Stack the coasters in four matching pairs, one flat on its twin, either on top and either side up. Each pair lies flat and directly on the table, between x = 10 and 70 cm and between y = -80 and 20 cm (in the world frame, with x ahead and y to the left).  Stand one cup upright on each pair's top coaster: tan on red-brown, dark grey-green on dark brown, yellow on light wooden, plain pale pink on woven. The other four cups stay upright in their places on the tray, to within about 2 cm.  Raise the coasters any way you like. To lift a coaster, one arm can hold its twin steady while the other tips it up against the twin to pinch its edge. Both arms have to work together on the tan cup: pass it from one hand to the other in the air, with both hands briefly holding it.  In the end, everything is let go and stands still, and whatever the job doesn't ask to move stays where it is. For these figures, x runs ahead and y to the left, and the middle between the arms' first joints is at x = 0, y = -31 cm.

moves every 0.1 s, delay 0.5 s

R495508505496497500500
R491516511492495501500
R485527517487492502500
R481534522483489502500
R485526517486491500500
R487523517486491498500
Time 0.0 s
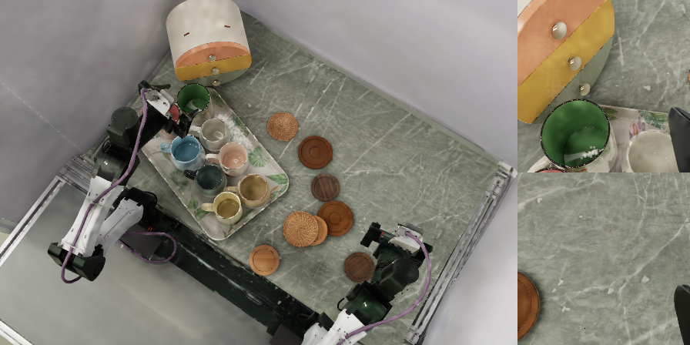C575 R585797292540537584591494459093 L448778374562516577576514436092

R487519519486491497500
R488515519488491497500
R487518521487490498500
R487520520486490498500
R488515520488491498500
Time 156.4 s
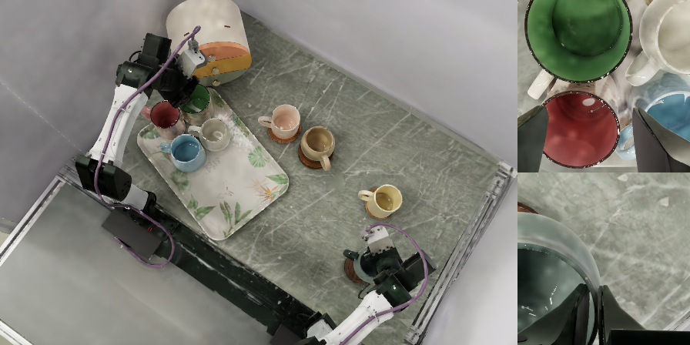C575 R584827280504579561587468536005 L444802389542585532560500420049

R480529503500494513496
R481529503500494513496
R480529503500495513496
R479527502500495513496
R479524502500495513496
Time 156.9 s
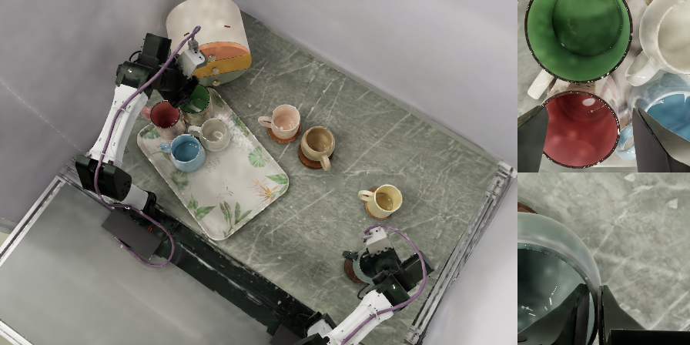C575 R584831280503579561587468537005 L444802389542585532560500420049

R479522502500495513496
R479522502500495513496
R479522501500495513496
R480520501500495512496
R484512502501496509496
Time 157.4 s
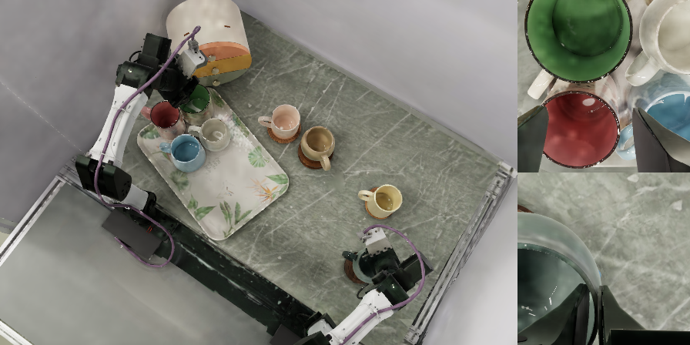C575 R584833280503579561587467537005 L444802389542585532560500420049

R488506501501497507496
R489506500500497506496
R490506499500498505496
R491505498499499505496
R492505497498500504496
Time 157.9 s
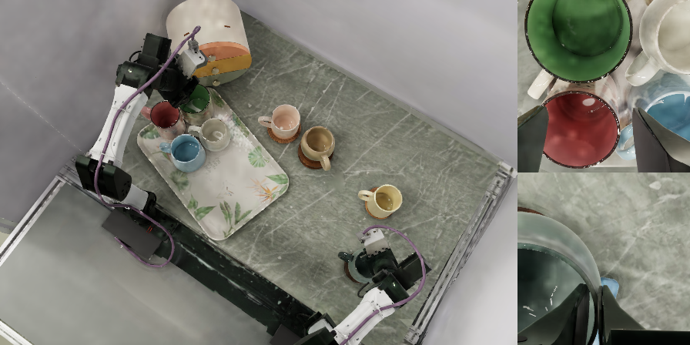C575 R581837280497579561588473539005 L444802389542585532560500420049

R495504497498500503496
R496503496498501503496
R497503496498501502496
R496503496498501502496
R497502497
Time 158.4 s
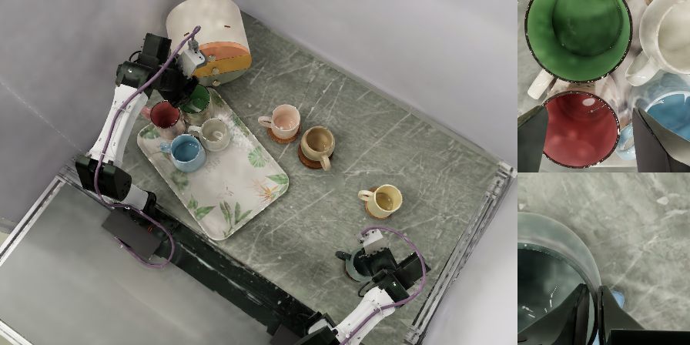C575 R580838281493577563588474541005 L444802389542585532560500420049

R498502497
R498502497
R498502497
R498502497
R498502497
R498502497
R498502497
R498502497
R498502497
R499502497
R499498497
R499494497
R500493495
R503493494
R506495495
R508497496
R509499499501498496496
R509501500501498495496
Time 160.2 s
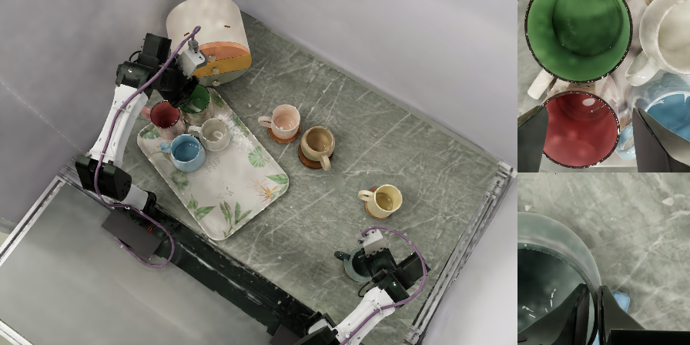C575 R578838281492578562588477541005 L444802389542585532560500420049

R509501501501498495496
R509501502501498495496
R509501502500498495496
R509501502500498495496
R509501502500498495496
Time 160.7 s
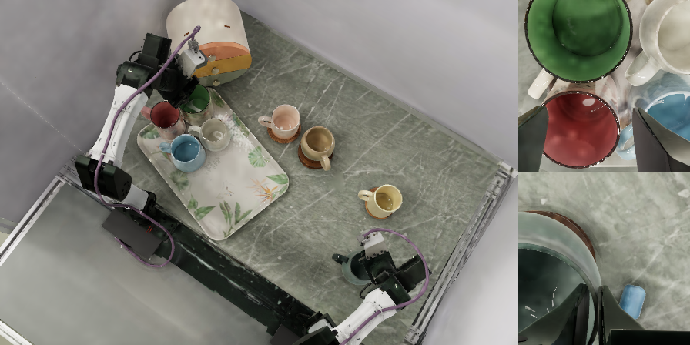C575 R578838279490578562590480539005 L444802389542585532560500420049

R509501502501498495496
R509501502501498495496
R509501501500498495496
R508501501500498495496
R509501501500498495496
R509501502500498495496
R509501502500498495496
R509501502500498495496
R508493502500498495496
R508485502500498495496
R508477503500498495496
R508469504500499495496
R512469507502499493496
R517470512506499490496
R519480514507499490496
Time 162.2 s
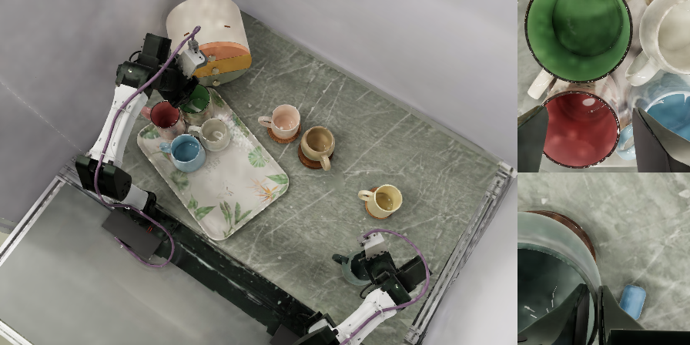C575 R578838279489578562589481540005 L444802389542585532560500420049

R518486514508499490496
R519487515508499489496
R519490515508499489496
R518492516508499489496
R519491516508499489496
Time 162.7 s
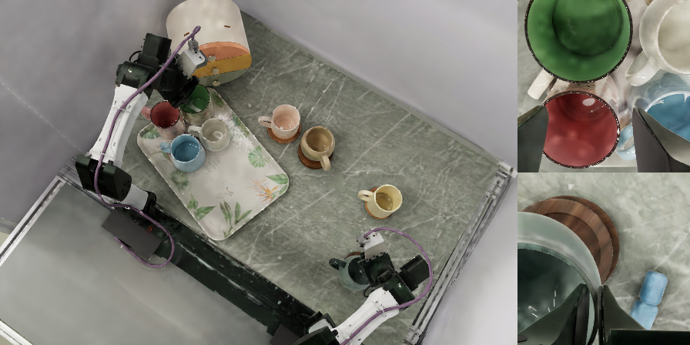C575 R575836275485581556590488541005 L444802389542585532560500420049

R520490516508499489496
R521491516508499489496
R520493516508499489496
R520496516508499489496
R520495516508499489496
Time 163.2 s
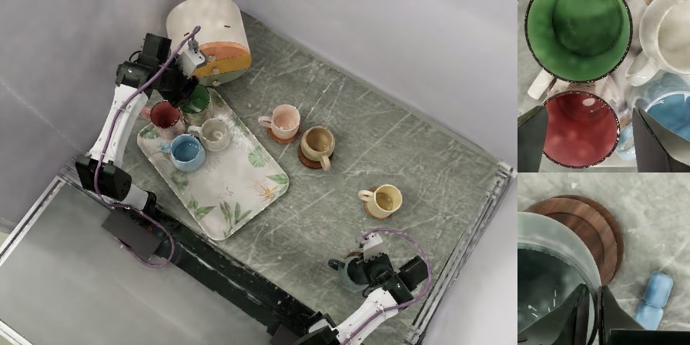C575 R575838275485581556590489541005 L444802389542585532560500420049

R520495515508498489496
R519495515508498490496
R519495515507498490496
R518495515507498490496
R518495515507498490496
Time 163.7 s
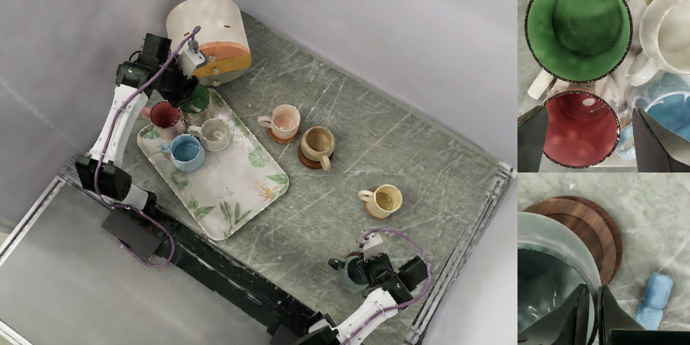C575 R575838275486581557591488540005 L444802389542585532560500420049

R518495515507498490496
R518495515507498490496
R518495515507498490496
R519495515507498490496
R519495515507498490496
R519495515507498490496
R519495515507498490496
R500500500500500500496
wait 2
R501500502
R501495502
R501490502
R501485502
R501480502501499498496
R503474503503499495496
R509467507507498490496
R514460510511498485496
R518454514514497481496
R519458516513497482496
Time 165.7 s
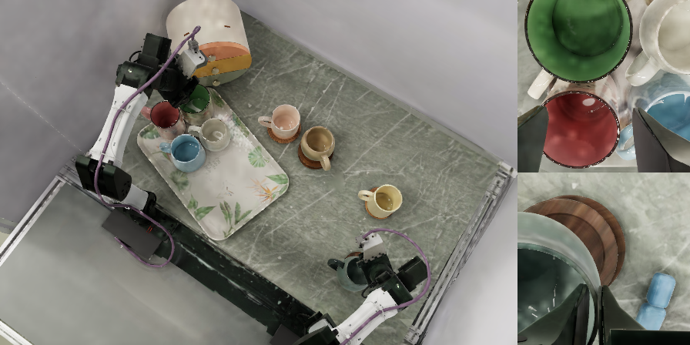C575 R573839274483582555591492540005 L444802389542585532560500420049

R519465516512497485496
R519472516510498487496
R519474515509498488496
R519474516510498488496
R519474516510498488496
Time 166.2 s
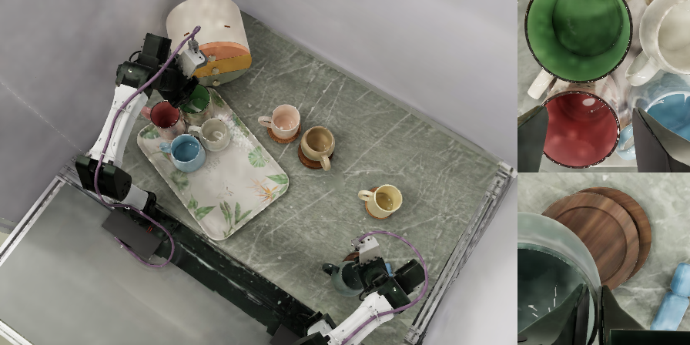C575 R570834272484582555591490541005 L444802389542585532560500420049

R518476515509498489496
R514482512508499491496
R509490508505499495496
R503496505503499498496
R501499503
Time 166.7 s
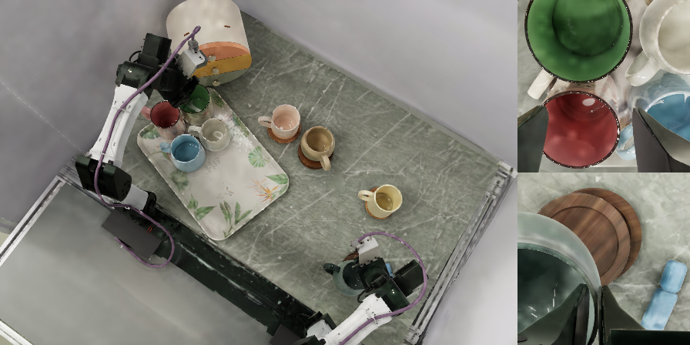C575 R571832273486581556590487542005 L444802389542585532560500420049

R500499502
R499499502
hold
hold
hold
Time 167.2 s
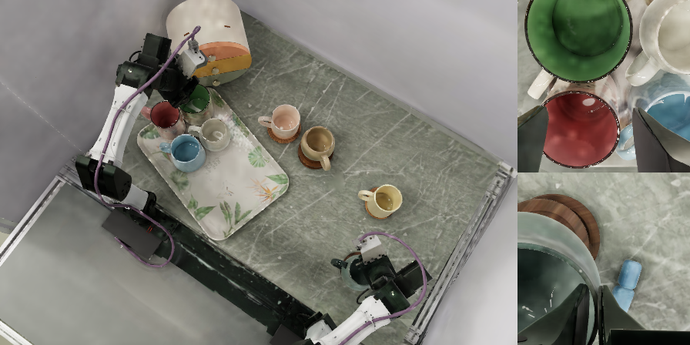C575 R575827275492579561588477542005 L444802389542585532560500420049

hold
hold
hold
R502504503
R503507507500501501496
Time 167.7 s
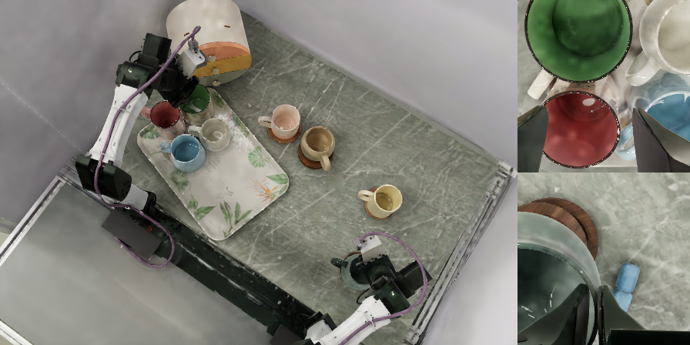C575 R575827276492578562588476542005 L444802389542585532560500420049

R505510509
R505512509500502502496
R502514507
R500516504
R497515502
R495517499498500503496
R493519498497500503496
R493519497497500503496
R492519497497500503496
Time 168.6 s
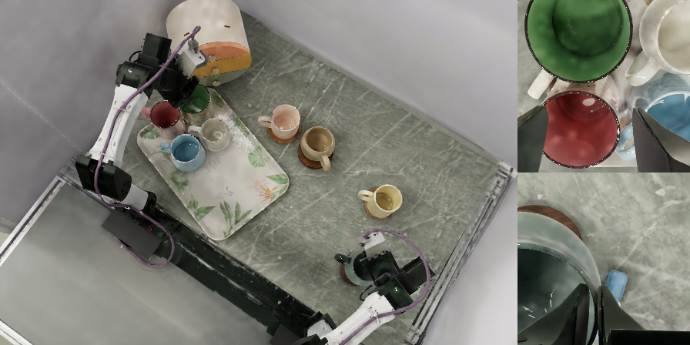C575 R579828279493577563588475540005 L444802389542585532560500420049

R493520497498501503496
R493519497498501503496
R493517497498501503496
R494513497498500503496
R494511497498500503496
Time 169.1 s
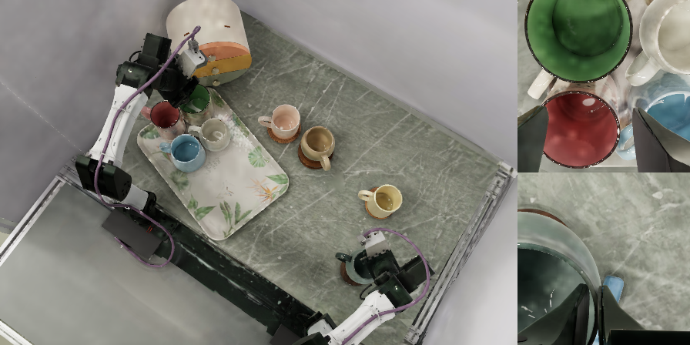C575 R579831279493577563588475540005 L444802389542585532560500420049

R493511497497500503496
R493511497497500503496
R494510497498500503496
R495508497498501502496
R498504498
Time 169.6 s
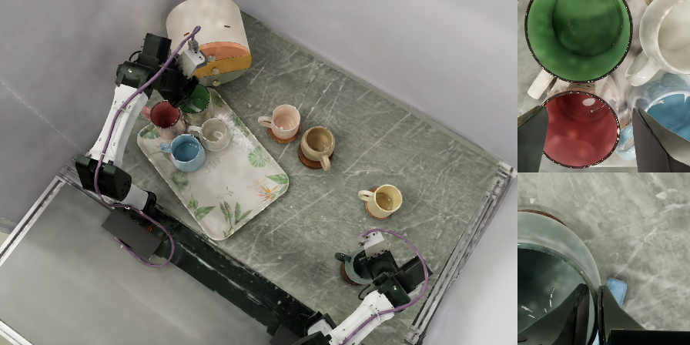C575 R579833279493577563588475540005 L444802389542585532560500420049

hold
hold
R501499499
R501499499
hold
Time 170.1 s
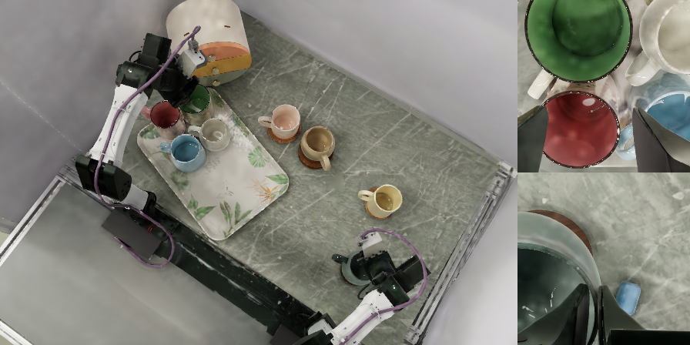C575 R577836279491578562589478541005 L444802389542585532560500420049

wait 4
R501500499
R501502499
R501503499
R501504499
R501505499
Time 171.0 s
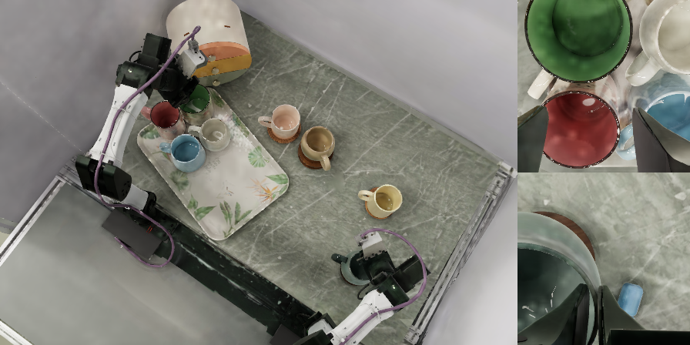C575 R577836279491578562589478540005 L444802389542585532560500420049

R501506500
R501506500
R502505500
R502505500
R502506500
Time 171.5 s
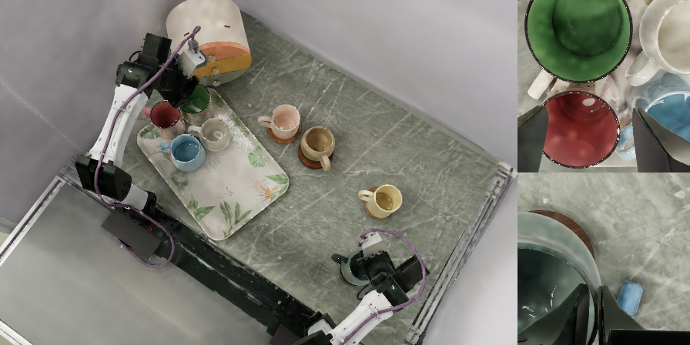C575 R577836279491578562589478540005 L444802389542585532560500420049

R501506499
R501505499
R501504499
R502503500
R502503500
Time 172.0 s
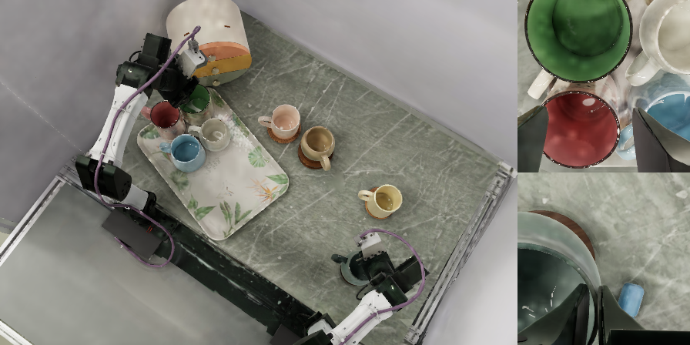C575 R577837279492578562589477540005 L444802389542585532560500420049

R501503500
R501503499
R501503499
R501503499
hold
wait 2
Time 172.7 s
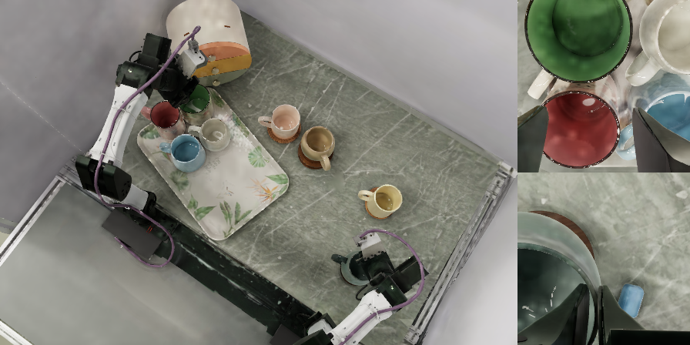C575 R577837279492578562589477540005 L444802389542585532560500420049

R499501500500499501534
R499501500500499500534
R499501500500499500529
hold
hold
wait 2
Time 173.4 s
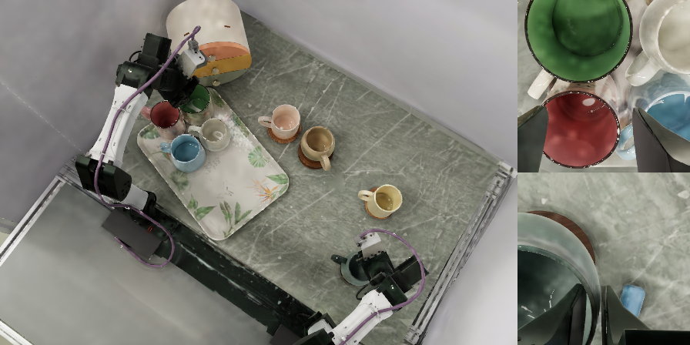C575 R577838279491578562589478540036 L444802389542585532560500420049

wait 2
R497493498
R496487497
R494480496
R494475496
R494467497
R492463496
